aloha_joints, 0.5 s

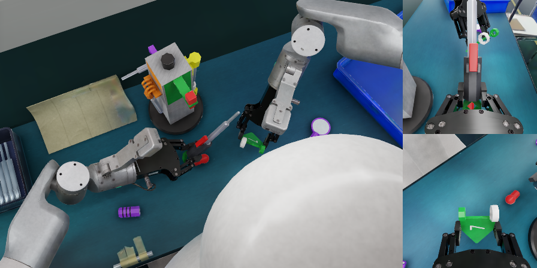R joints 72 51 -98 -95 22 -20 69, 282 -118 86, -42 50 -76, 66 74 13, 49. L joints -23 54 58 -100 -38 1 -47, 297 22 89, -3 -93 -36, -100 -1 9, 24. Camera 86 84 1034, 25 -10 -96, -37 -93 0
[-0.407, 0.937, 1.016, -1.750, -0.666, 0.012, -0.823, 0.34, 1.254, 0.896, -1.706, -1.661, 0.388, -0.350, 1.209, 0.71]

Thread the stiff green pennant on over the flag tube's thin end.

[-0.526, 0.948, 0.940, -1.651, -0.292, -0.417, -1.018, 0.00, 1.096, 0.888, -1.758, -1.672, 0.759, -0.344, 1.101, 0.10]
